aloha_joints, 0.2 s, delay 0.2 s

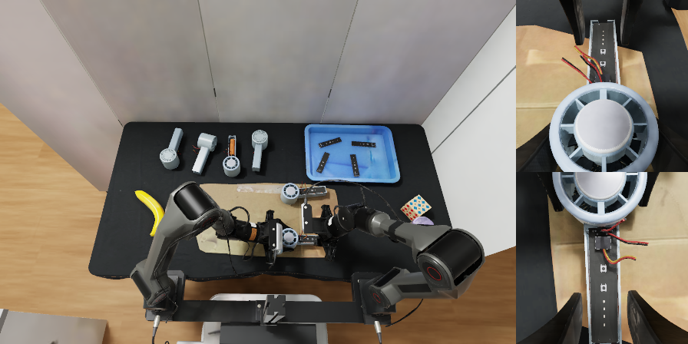R joints 34 84 -28 20 31 -72, 157 -150 56, 1 24 -97, 100 -1 1, 30. L joints -49 123 -36 44 -54 -5, 158 -64 31, 0 -85 -52, -100 0 0, 59. Camera -110 30 1013, 46 1 -89, 2 -100 0
[-0.855, 2.154, -0.622, 0.775, -0.938, -0.082, 0.59, 0.592, 1.473, -0.483, 0.344, 0.535, -1.252, 0.30]

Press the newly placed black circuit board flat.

[-0.855, 2.154, -0.622, 0.775, -0.938, -0.081, 0.18, 0.594, 1.447, -0.502, 0.322, 0.580, -1.217, 0.30]
